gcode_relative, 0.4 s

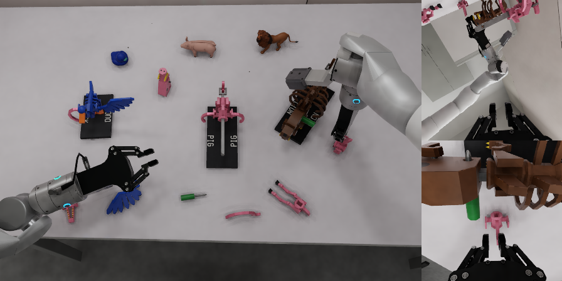R 509 -301 73, -10 -13 -99, 83 -55 -1, 15. L 421 106 185, 32 -94 11, 89 34 29, 15. Camera 156 -5 848, 41 0 -91, -3 -100 -1

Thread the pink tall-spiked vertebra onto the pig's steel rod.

T1 G91 G1 X-1.7 Y0.4 Z-7.9 A0.5 B-0.7 C-0.4 S14.4
T2 G91 G1 X0.0 Y0.0 Z0.0 A0.0 B0.0 C0.0 S14.4
